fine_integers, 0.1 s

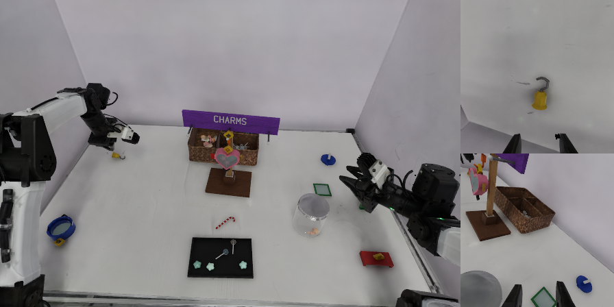R 306 -316 205, 77 61 -21, 64 -68 36, 27. L 543 407 92, 34 4 -94, -94 5 -34, 32. Camera -163 -11 691, 75 0 -67, 2 -100 2
30630,-31648,20495,-20028,-11486,-18465,2696,54287,40673,9206,-19634,20582,-3082,3172

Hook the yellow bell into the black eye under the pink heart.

30617,-31639,20473,-20032,-11480,-18451,2665,54664,41401,7342,-19514,21729,-2576,3098
